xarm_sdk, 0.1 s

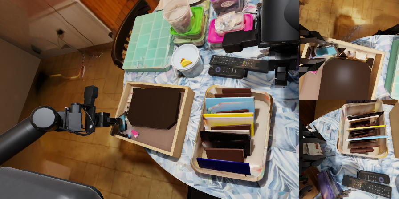R 422 -194 161, -23 2 -97, 97 -9 -23, 32. L 286 404 111, 17 1 -99, 10 -99 1, 41. Camera 156 -173 743, 29 53 -79, 16 -85 -51
right.set_servo_cartesian([422.5, -194.0, 160.8, -166.6, 0.1, 85.0])
right.set_gripper_position(257)
left.set_servo_cartesian([286.5, 403.8, 110.6, 179.5, -9.7, 5.9])
left.set_gripper_position(325)

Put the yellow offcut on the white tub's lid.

right.set_servo_cartesian([422.3, -194.1, 160.7, -166.6, 0.1, 84.9])
right.set_gripper_position(262)
left.set_servo_cartesian([283.1, 401.9, 102.0, 179.6, -9.3, 14.4])
left.set_gripper_position(324)
